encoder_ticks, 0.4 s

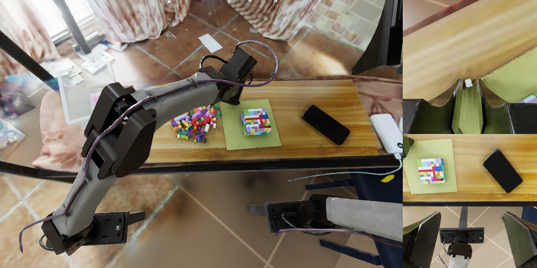R joints -12 85 111 -87 -5 -10, 273 -359 317, 49 -1 -87, -2 -100 0, 87. L joints -49 144 118 -24 -8 -21, 412 -147 20, 54 -39 -75, -46 -88 13, 20. Camera 55 2 557, 37 -4 -93, -6 -100 3
1911,3018,3315,1052,1986,1937,87,1492,3688,3396,1780,1952,1809,20

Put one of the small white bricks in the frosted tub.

1911,3018,3315,1052,1986,1937,87,1493,3679,3397,1774,1953,1809,0
